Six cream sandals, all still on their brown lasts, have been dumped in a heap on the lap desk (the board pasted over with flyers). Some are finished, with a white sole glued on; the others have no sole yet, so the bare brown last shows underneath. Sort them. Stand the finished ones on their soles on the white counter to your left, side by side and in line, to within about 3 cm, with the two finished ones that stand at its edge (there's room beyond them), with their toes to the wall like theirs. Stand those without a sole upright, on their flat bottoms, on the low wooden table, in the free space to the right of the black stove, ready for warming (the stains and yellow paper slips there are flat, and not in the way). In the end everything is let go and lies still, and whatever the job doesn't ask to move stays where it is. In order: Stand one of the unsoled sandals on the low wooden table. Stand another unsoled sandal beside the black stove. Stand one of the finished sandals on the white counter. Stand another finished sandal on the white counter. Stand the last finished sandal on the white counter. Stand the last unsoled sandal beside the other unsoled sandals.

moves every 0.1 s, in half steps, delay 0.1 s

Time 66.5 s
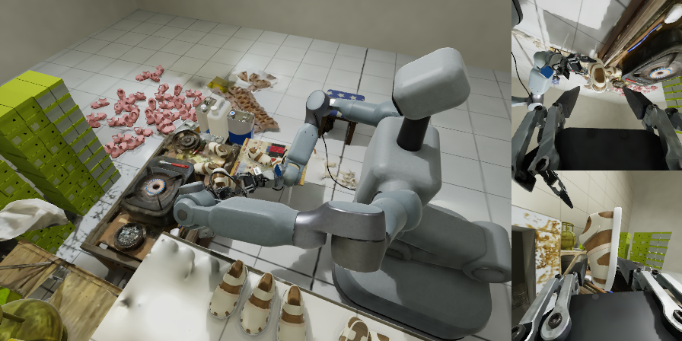C550 R469720412408481467469484594056e577687504 L467690387502572569401513490077e548615304

R491490478498492509490e512540494 L494514515510496497500
R492490484500494507490e520548500 L495508516510496497500
R490494493498496506490 L496508515508496496500
R489492492500496507490 L499508514507498498500
R491490486500496507490e512534491 L498508513507498498500
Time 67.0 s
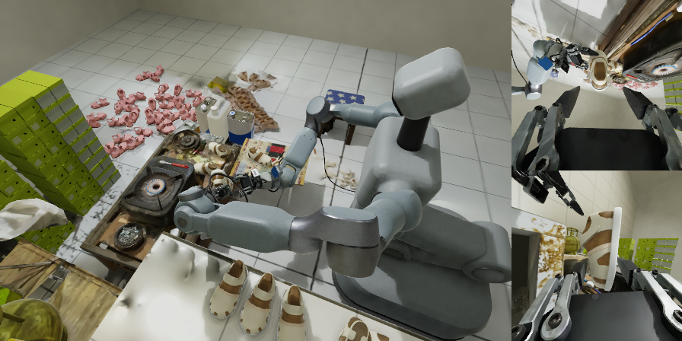C550 R467719408411475462466482592056e579695503 L466691391501566575402515488077e547618303

R495492484498494506490e518542493 L499508512507498498500
R495498496 L500506507
R495498506 L502504504
R499494502 L502502504
R500494500
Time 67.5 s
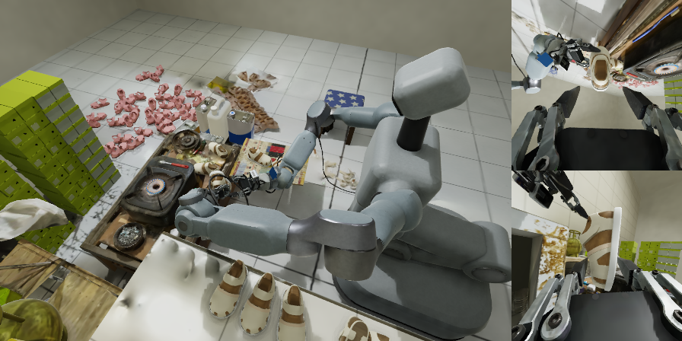C550 R466718406413472460464481591056e581700502 L465692392501564577402517488077e546619303

R500494497
R500496497
hold
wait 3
L499520514
L500540530501504498500
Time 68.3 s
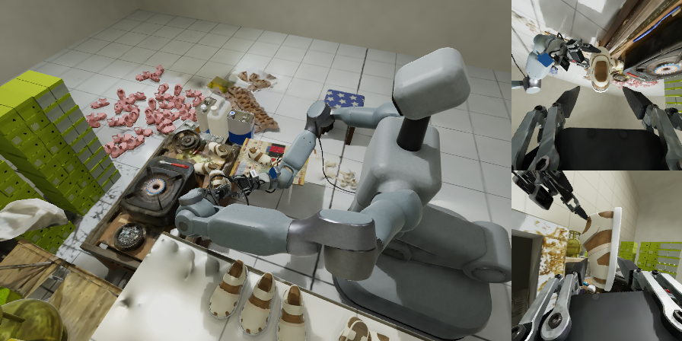C550 R466717406413472460464482591056e581700502 L465693393501563577402517487077e545620303

Re514522501 L506550539
Re519528501 L502546541
R500504507 L505538541
R499502504 L506536539
L505528531
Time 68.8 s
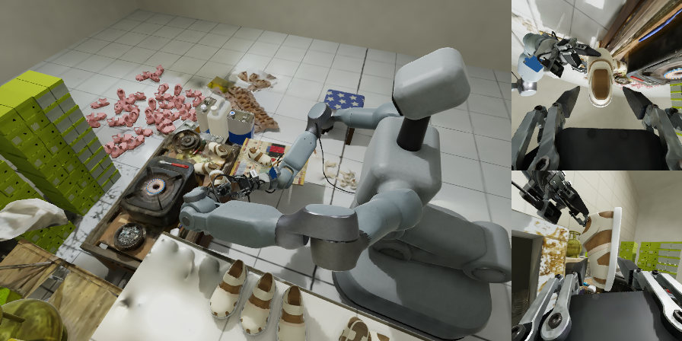C550 R466717406413471460463482591056e583703502 L465703403502563578402517489077e540622308

Re520528500 L504520525
Re523532499 L503512517
R499502504 L502510511
L501506506500500500460
L500502503500500500460
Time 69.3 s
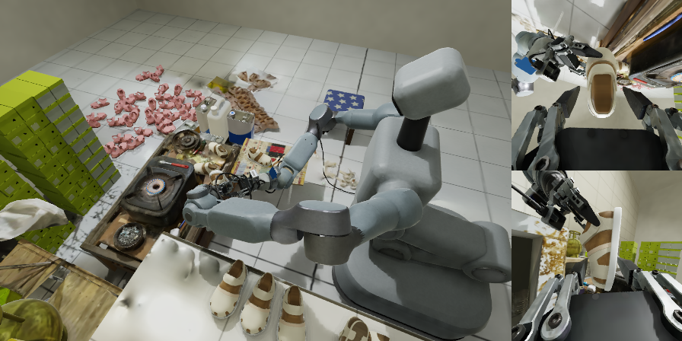C550 R466718406413472460464482591056e585706502 L466707407503563578402518489073e537623311

L500500500500500500460
L502500501500500500460
L502500501500500500460
L502500501500502500460
R500500500500500500524
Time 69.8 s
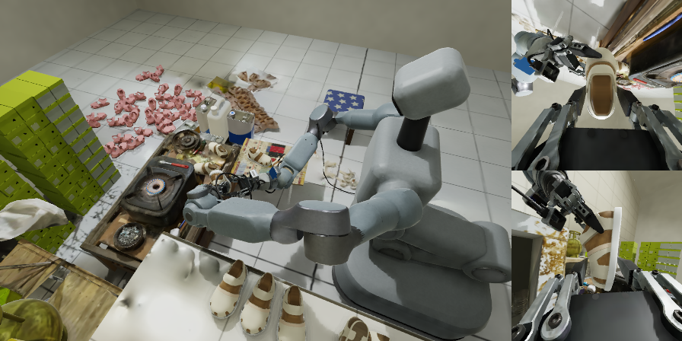C550 R466717406413472460464482591056e585706502 L466707408503563578402517489053e537623311

R500500500500500500524
R501500498500500500521
R501504498500500500507 L497496500
R501504498 L497496500
R500504500 L497496500
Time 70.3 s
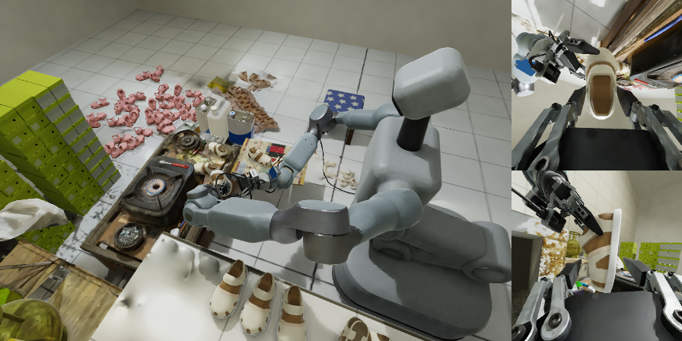C550 R466717406413471460464482591079e586707502 L466708408503563578402518490053e537623311

L498498499
Le500506493
R514506505
R524510511
R543516519e542522524
R552518524e554528528
R554520528 L499486474491508506490
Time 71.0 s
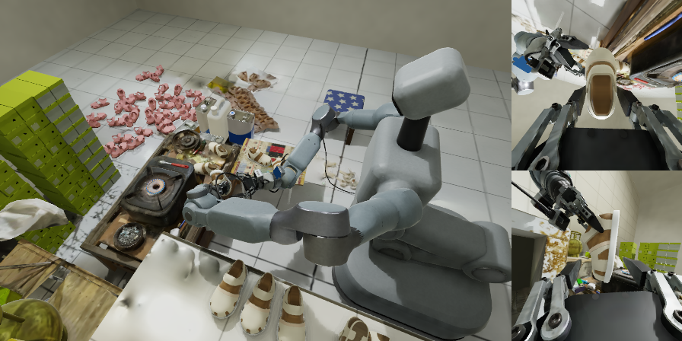C550 R472719409413471460464481591079e590708505 L466707408503563578402517490053e537623311

R553516526500502497500 L498468449483516513490
R536510519 L493464460486510512490
R532514524497504490500e545514521 L493464460486512512490
R533518537496508485500e555514526 L500466446480518513490
R526512532497508488500 L491468458486512512490
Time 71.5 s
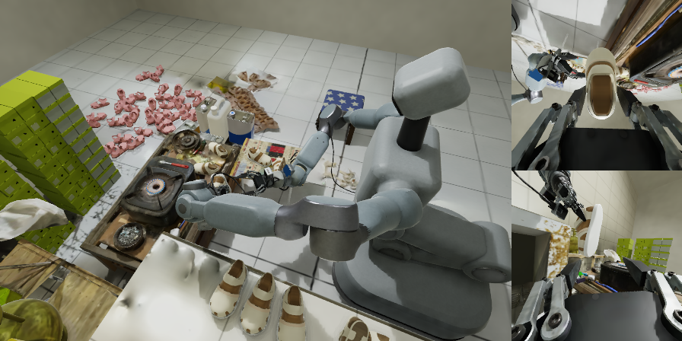C550 R482724416411476462466483592079e601711511 L467702397507573568400509501053e540618311

R523508529497508488514 L493466460486512512490
R526514542496510482514 L500466446480516513490
R521512535497508488510 L495466459487512510490
R522508531495508486500e535502516 L495464459484508511490
R525516541495512479500 L499466444476510512490
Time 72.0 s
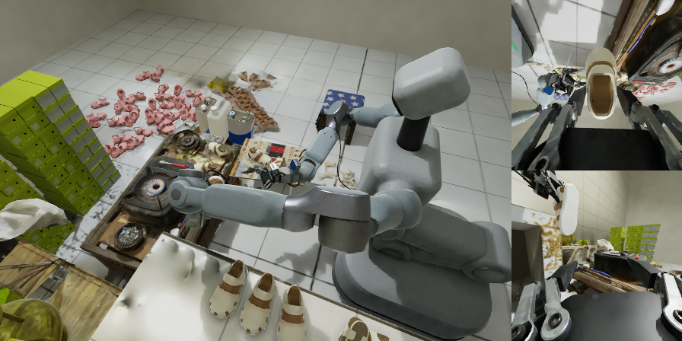C550 R488729425405487470471490595093e610710517 L466694386507582557401500512053e544612313

R521510535498510486500 L499466462483508510490
R520506530497510488500 L499464462480504510490
R522518544494512481500 L502462447470502510490
R519512534496508485500 L500464463478500509490
R519508534496510485500 L501464461477496508490
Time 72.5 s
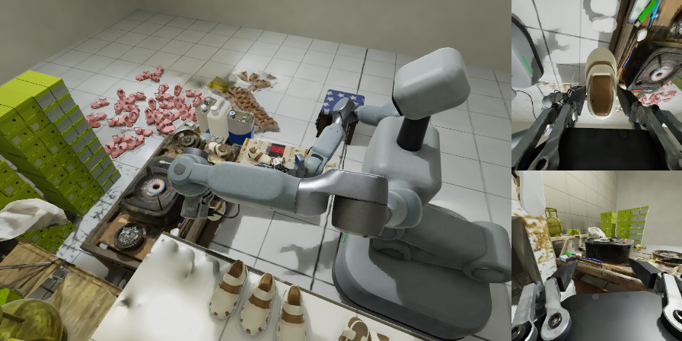C550 R493734435402502480480497598093e618709521 L467685375502592539402495517053e550604317

R524516545495514479500e538496513 L504462444467492508490
R518508533498510486500e531500508 L504466468478496506490
R518508533496510485500 L503470470478492506490
R524518548494514478500 L506468452468486506490e534456552
R529518559495516476500 L509452454463484510490e540450567
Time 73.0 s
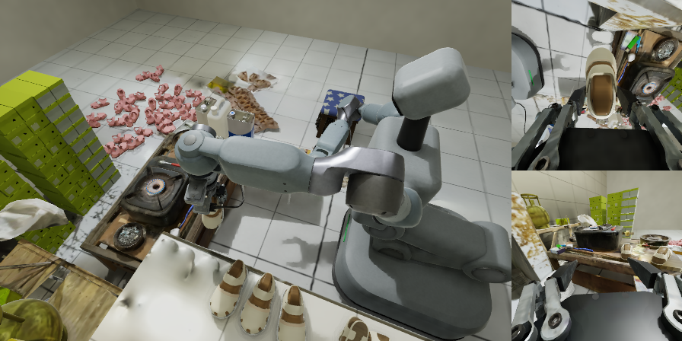C550 R498740445402518490491503600093e624707524 L468677365495598517401493512053e556596324

R527518555496516475500 L507454453464482508490
R527518555496516475500 L508462452464482505490
R524514555495516476500e528492509 L506462452462482507490
R524514558495516476500e530494507 L504462451461482509490
R526516559495516474500 L505464446462484507490
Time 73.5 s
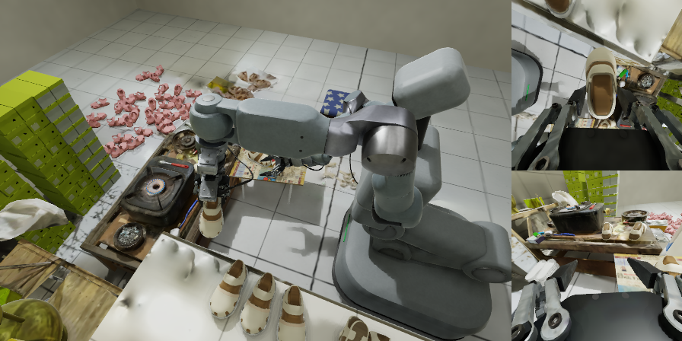C550 R506747459409542503507507599093e630703527 L469667354489598484401489500053e564587339

R526518559496516475500 L504472441461490506490e509492532
R522514558497516478500 L502476434461494506490e503496522
R524516558495516476500 L499492437463504503490
R523514559496518475500 L496500428463512500490
R522516561498518476500e506498502 L493520425469520495490e497502480
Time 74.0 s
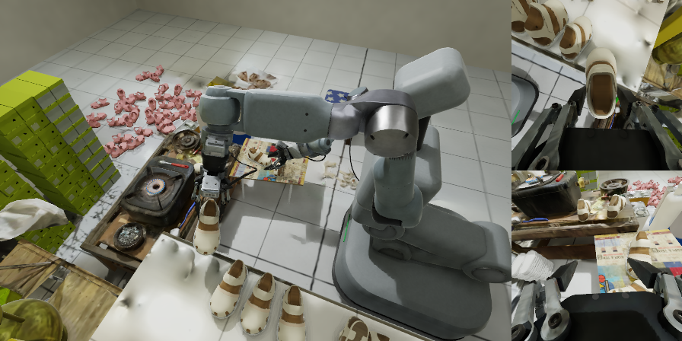C550 R514755474424564513524508597093e634700529 L469661339485586452401483502053e566585348

R519516561497516478500e507500500 L490530430474528491490e494506461
R511510538498510486500 L493524462488518493490
R509508539500510487500 L494520471489518494490
R515512536497510483500 L489518462489522494490
R510508540498512486500 L494524458489520492490e499506462
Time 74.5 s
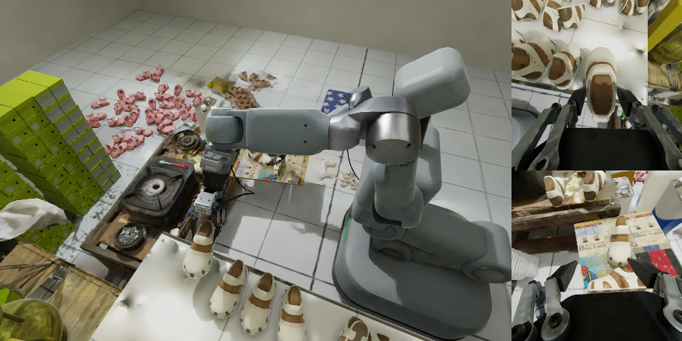C550 R519760484439577519536505593093e634699530 L467666326478578442403491523053e566585343

R503502527499508494500 L497512473492510497490e497506470
R503502522499504494500 L496512485497510498490
R506504522499504492500 L492506484494512498490
R505502526500506493500 L495508479492510497490
R502500521501506496500 L497508480494508498490
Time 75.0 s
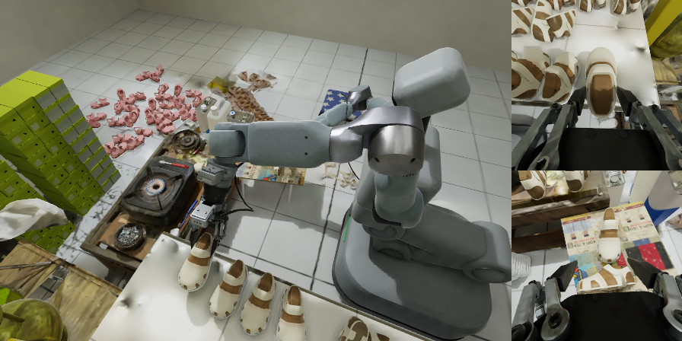C550 R522762490447582521541503591093e634698530 L465670320475576440406496534053e566586337

R503500517499504494500 L496506482496508499490
R502500514499504494500 L496504482496508499490
R501500516500504497500 L496504482494506498490
R502502514500504497500e494480508 L496506482494506498490
R500500510e492478507 L497504488
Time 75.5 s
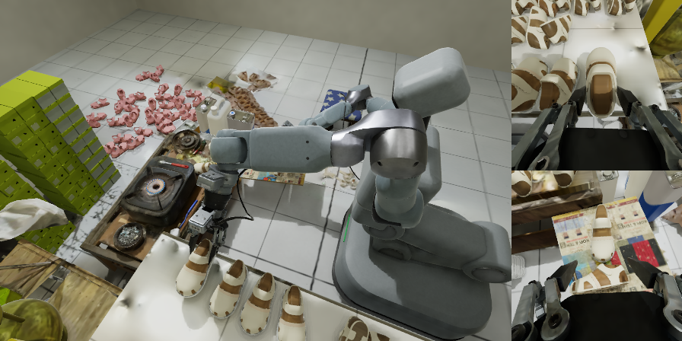C550 R523763493452585522545502589093e633697530 L464672317472574439409499541053e566586336

R500498507 L500502493
L499496494
L499496494
L498498496
hold
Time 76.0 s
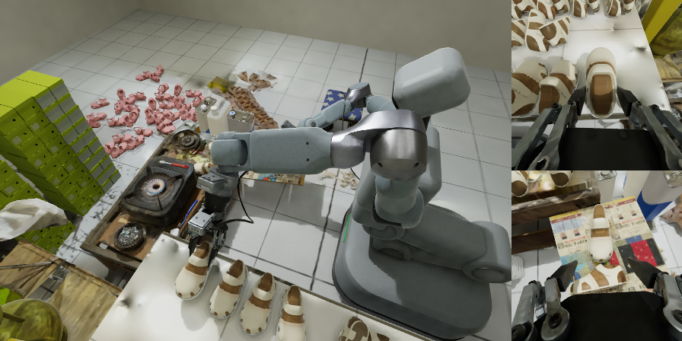C550 R523763494453585523545501589093e632695531 L464673316472574439409500542053e566586335

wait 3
R477512511
R455524521501500498500
R450538528
R454544526
R466548522 L508520499
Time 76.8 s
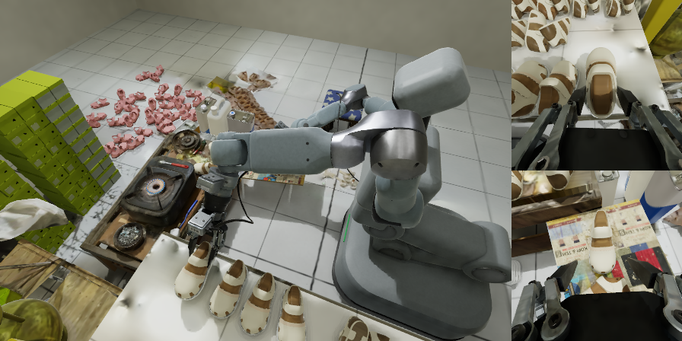C550 R515768498453585523545501589093e628697530 L464673316472574438409500542053e566586335

R474548518 L516540495
R483540513 L516544495
R488532509 L510534497
R491522506e484498498 L504522501
R495518504e486494499 L504518501
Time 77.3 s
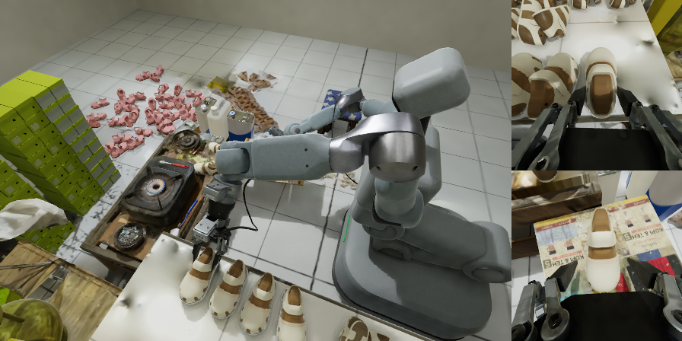C550 R509777501453585523546501589093e624700528 L466680315471574439409500542053e565587334

R496506502501502498460 L503510500498500499516
R497502500501502498460 L503504500498500499516
R497500500500500500460 L502502501498500499514
R499502502500500500460 L502502501500500500505
R500500500500500500460 L503504500
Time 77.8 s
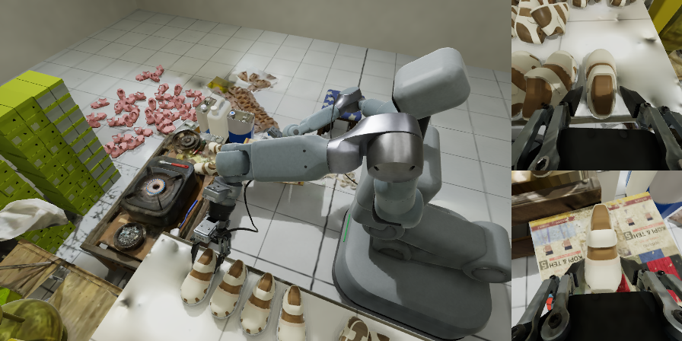C550 R509778501454585524546500589065e622699528 L466681315471573438409500542067e565587335

R500500500500500500460 L504502501
L502502501
R500488500 L504492508
R500476500 L508484516
R497454500 L511464528
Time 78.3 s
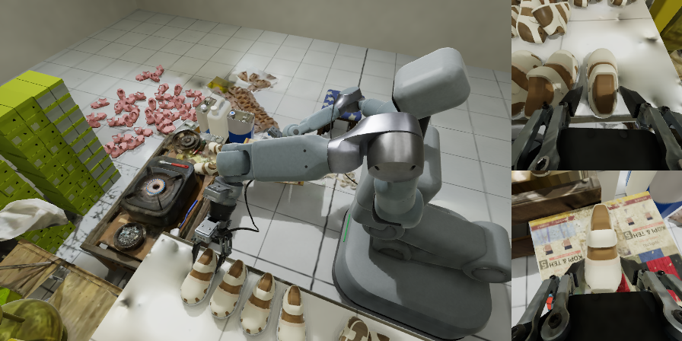C550 R509778501455586523546500589065e622698528 L467681315472573438409500542067e565587335

R493434502 L513450537
R492424501 L510434537
R493426500 L508428533
R493426500 L505420526
R494426501 L505416521
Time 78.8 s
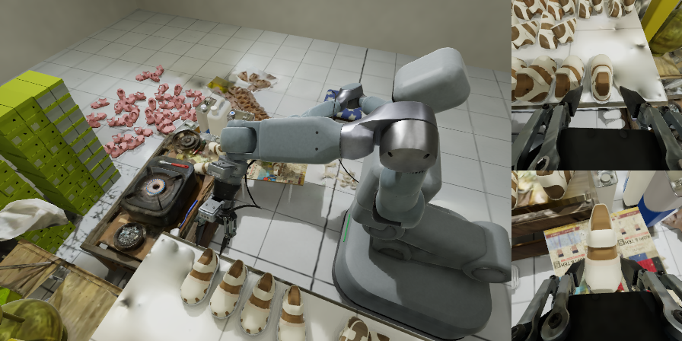C550 R510764501455586523546500589065e622694529 L470667322472573438409501541067e571584338

R493452502e496470509 L500448513
R494478501e498478506 L497482508
R500494500
R500496500
R499494502
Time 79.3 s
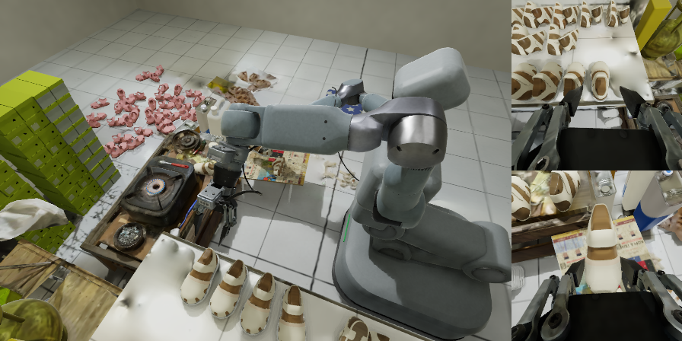C550 R509757501454586523546500589065e621690531 L471658324471573438409500542067e574582339

R499494502
R497494500
R497496500
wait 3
R487482480507492510490 L506508529503508502515
R475466459517486520490 L511518556508516506515
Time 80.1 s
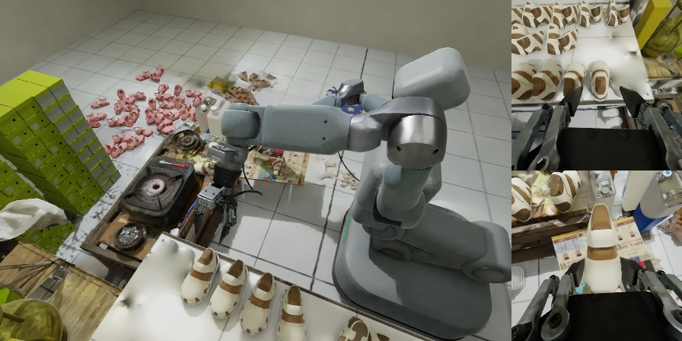C550 R508756502452584525546500589065e621690531 L471659325471573439410500543069e575582339

R478466439519482521490 L514520568510520507511
R480470436517480520490 L516520566511520506500
R478468442518482523490 L514522568511520506500
R478468442518482523490 L514522568511520508500
R479470437519482521490 L514522568511520508500
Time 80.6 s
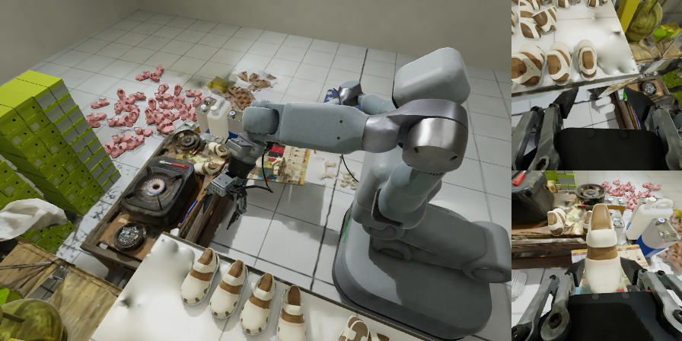C550 R500744490431566530533492594065e619692529 L473664342457576451419490557082e581581335

R480470440519482521490 L517522565511520506500
R480470440519482521490 L516522566511520506500
R480470443519482521490 L516522566510520507500
R478470442517482520490 L516522566510520507500
R477472443517484520490 L516522566511520506500
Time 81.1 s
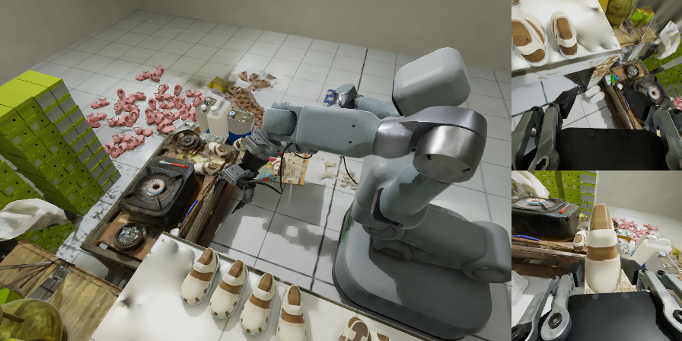C550 R494734477415544528522480596065e614695527 L477670360445577468431480569082e584581330

R476470445519484521490 L514522568512520507500
R475470447521482523490e486524485 L514520568511520508500
R475468449521484523490e489524484 L516522566510520507500
R477474451519484521490 L516522566510520507500
R475472449519484521490 L516522566511520506500
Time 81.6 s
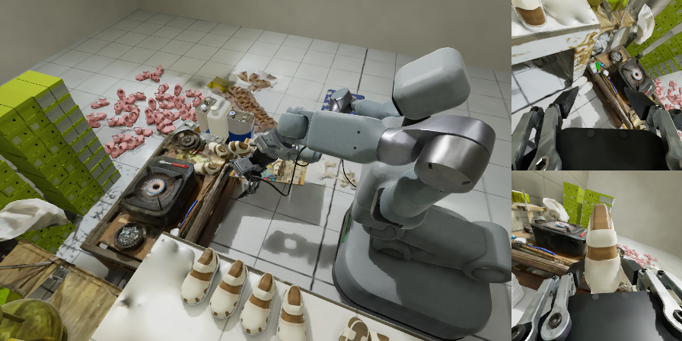C550 R487723463404519520513467594065e609699523 L480675377436575486446468578082e584583326

R474470454519484521490 L516524566511522506500
R472466450521484523490 L514524565510520507500
R473468453521486523490e478508486 L516524566510520507500
R472468450521484523490e479510485 L517524567510520507500
R474470454519484521490 L517524565510520507500
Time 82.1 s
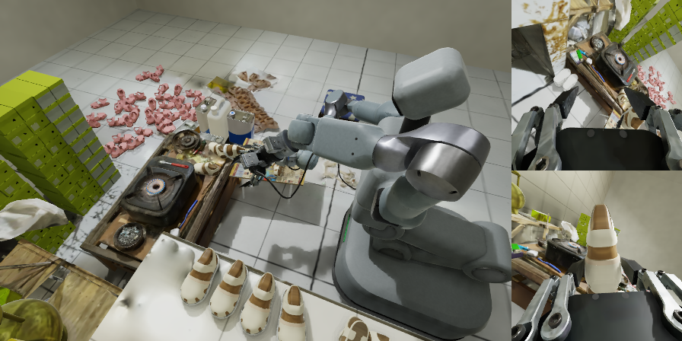C550 R480712449400495506508453588065e603699520 L483680395430571506463457583082e580585324

R473470455519486521490 L516524566508520506500e482502511
R471466451519486524490 L514524565509520504500e481500516
R481482471512492514490 L514524565511520506500
R492502497 L515524564510520507500
R498506503 L510516537505512504500
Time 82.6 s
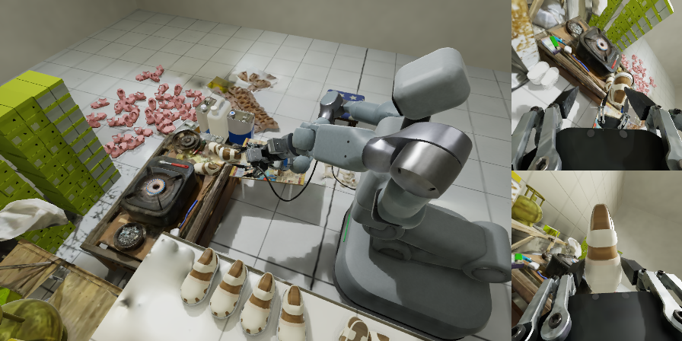C550 R475705439403478493507442581065e598698518 L486685412429566525482448583082e575586326

R499504502 L509514532505510504500
L506510542506512505500e491496526
L510516540506512502500e495494531
L504510518503506502500
L503510512502504501500
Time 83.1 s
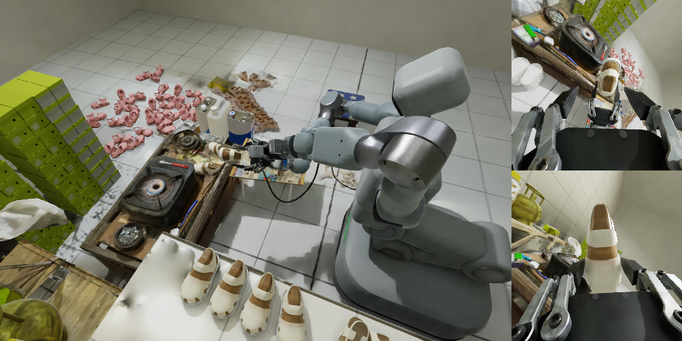C550 R475705440403478493507442581065e598698518 L489688423430562536492443582082e571586330

L503508517503506502500
L503506520503506502500
L504506515503504502500e499496519
L502504514503504502500e503494520
L501506508500504503500
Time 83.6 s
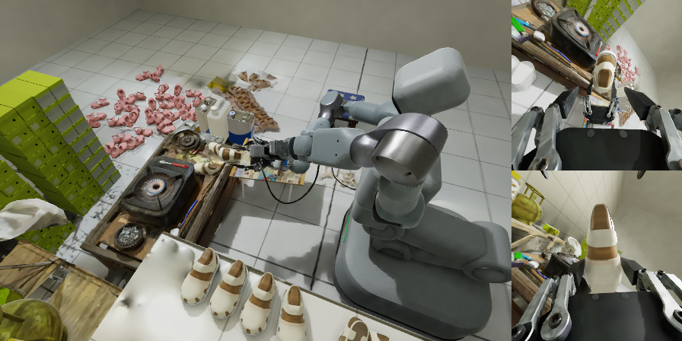C550 R475705440403478493507442581065e598698518 L490690427431559541497441580082e569586333

L500506510
L502506511502504501500
L500500510
L499500502
hold
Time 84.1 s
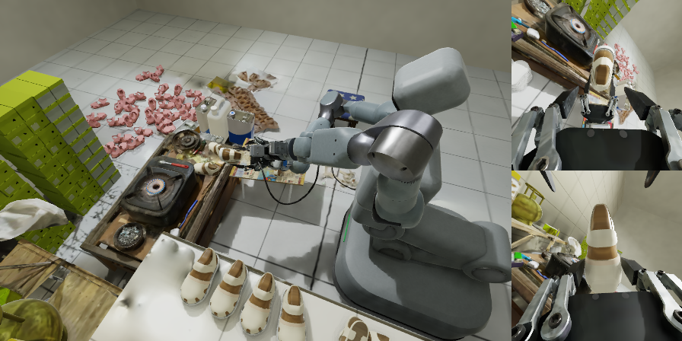C550 R475705440403478493507442581065e598698518 L490691429432559543499440580082e567586335

hold
L475506507495508506500
L453512513489518512500
L443524513491512508500
L445528517495506506500e471506556
L455530521e472508559
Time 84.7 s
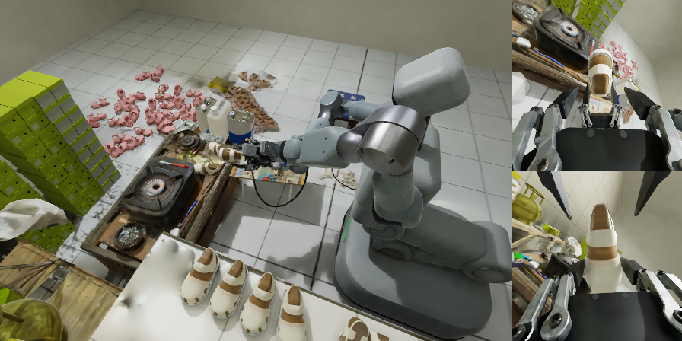C550 R475705440403478493507442581065e598698518 L483694433432557547510444582082e563587340

L459528519
L466522515
L473516513
L481508509
L485506506
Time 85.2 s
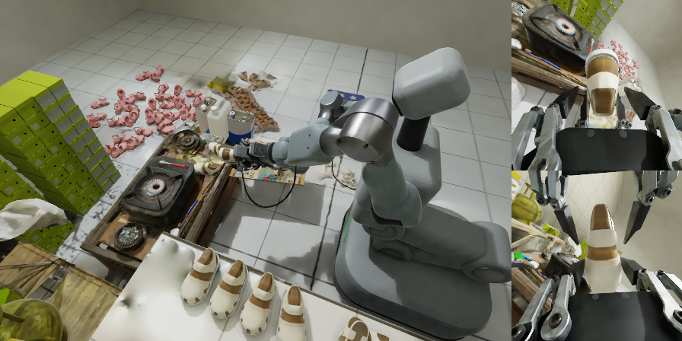C550 R475705440403478493507442581065e598698518 L475701437433557547511445583082e557590350

L492502504499500502460
L496498502499500502460
L497496500500500500460
L497498498500500500460
L497498498500500500460
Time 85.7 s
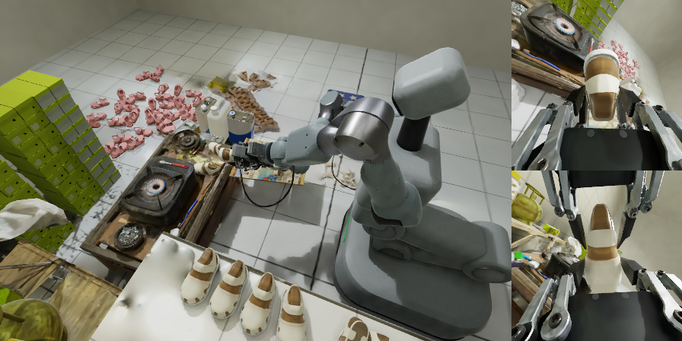C550 R475706440403479493507442581065e598698517 L474701438433557547512445583059e555590351

L497498498500500500460
R500500500500500500524
R500500500500500500524
R500500500500500500521
R501504498500498500507 L500496503
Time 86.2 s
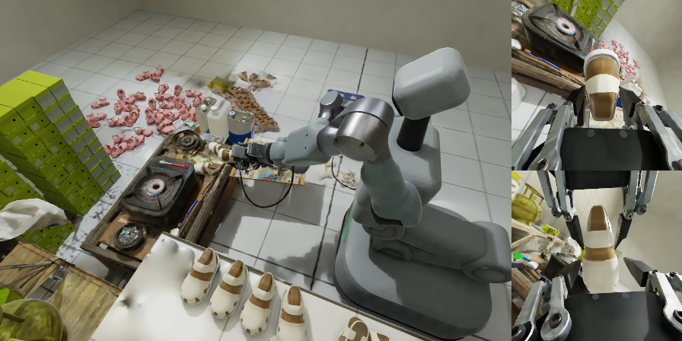C550 R475705440403478493508442581084e598698518 L474702437433557547511446583059e555590351

L500496503
R500506503 L500496503
R500506503
R500504503
R514506501
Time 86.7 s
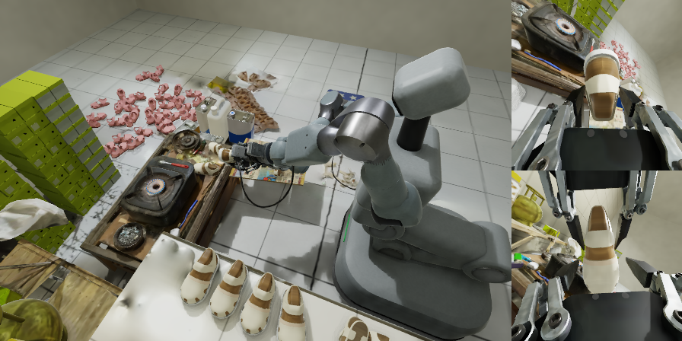C550 R475705440403478493507442581087e598698518 L474701437433557547511446583059e556590351

R528508503
R547512500
R557512500
R541510498
R534508498
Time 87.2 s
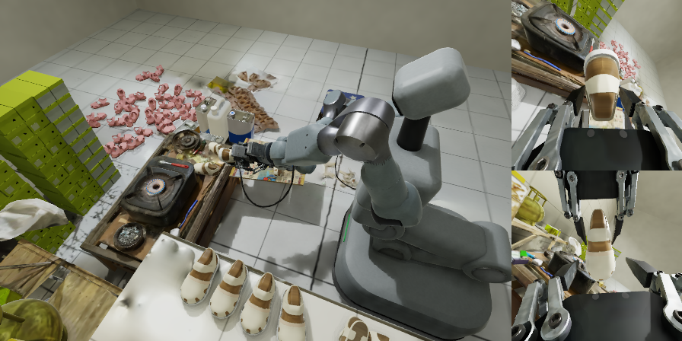C550 R483707441403478493507442581087e603699520 L474701438433557547511446583059e556590351

R534506501
R534510501e528514506
R528506499e524514505
R523502499
R517498500
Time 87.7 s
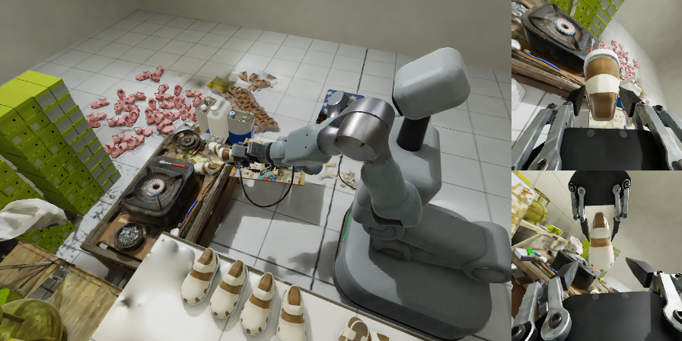C550 R491709441403478493507442581087e608700522 L474701438433557547511445583059e556590351

R517502500
R517504500
R517504500
R516502499
R511502498
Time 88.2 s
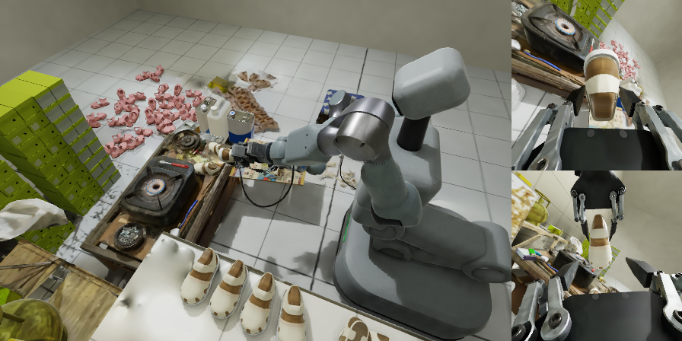C550 R495710441403478493507442581087e610700523 L474701438433557547511445583059e556590351

R506500499
hold
hold
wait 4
R513518517502492487490 L494492481512490497490
R524538535505482474490 L489484462526478495490
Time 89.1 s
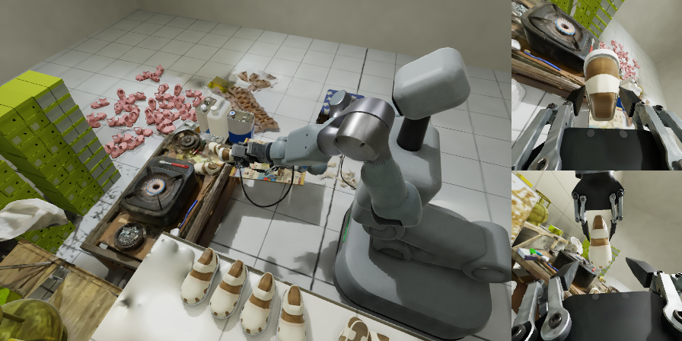C550 R496711442402480491505442581086e613699524 L473701437432557547510444582059e555590349

R527538547505480469493 L488482449530472493490
R528534543505478469500 L493486452529474491490e496510448
R529532541506478472500 L493484455528476493490e500510453
R527534545506480472500e583446522 L490484450526474495490
R527538545507480470500e575456513 L488488449529472494490
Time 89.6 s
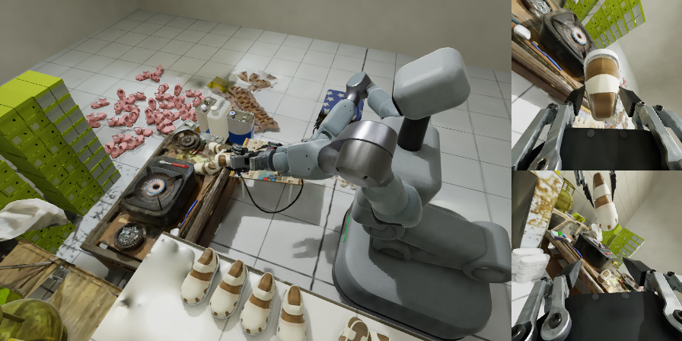C550 R503723452404509472472441576078e632682535 L470695426424548544489424564059e553594335

R524532548506480472500 L493486455531474495490
R521532553506480472500 L495490456530476497490e500510473
R520534554509480472500 L495490456530476497490e505502484
R518534556509480472500 L492488454527474497490
R520534554506480472500 L490488450527472497490
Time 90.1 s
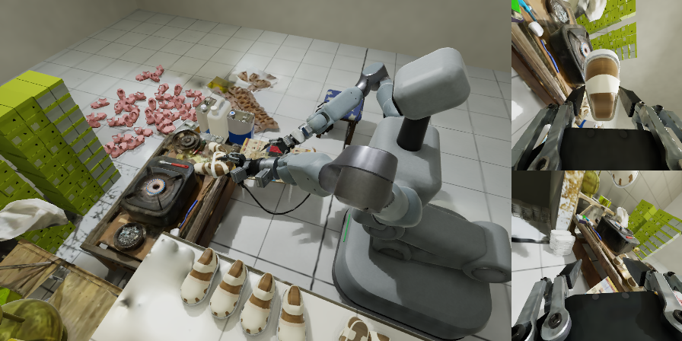C550 R512735462419537454441450564078e646672537 L466690414415539537475410536059e552599324

R517534557506482472500 L494488458528474499490e492518477
R517536557507482473500 L494490458530476500490e496508489
R518536556509482472500 L492488457527476500490
R518536553507480470500 L492490454527472500490
R518536553507480470500e463510500 L493490460529474501490e490510500
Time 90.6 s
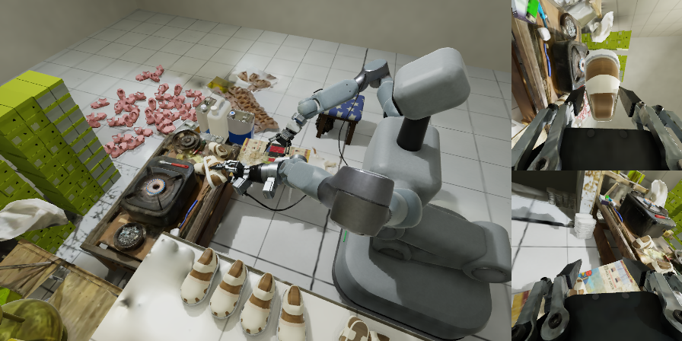C550 R520746473443559443419467548078e645669537 L463685401408530523470405504059e550604317

R518540556507480470500e457514498 L494492461529474501490e498494513
R517538555506482472500 L491490456526474502490
R517540555506482472500 L491490458526474502490
R520540554507480470500 L491490458526472502490e496492519
R521542555507480470500 L490488460528472503490e500482530
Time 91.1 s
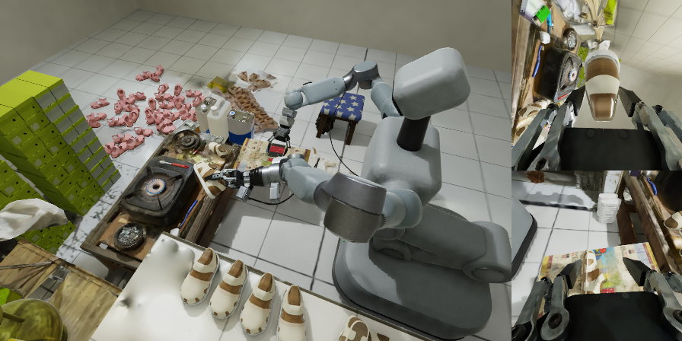C550 R527756485474574438405490528078e632671536 L460682389403525506474408471059e547607316

R520540554507482470500 L488484459525472503490
R521542555508482469500 L486488455525472503490
R507524535505490484500 L487488460526472505490
R494506518 L489492457528470503490e498486526
R498498506 L488490459528470503490e507476535
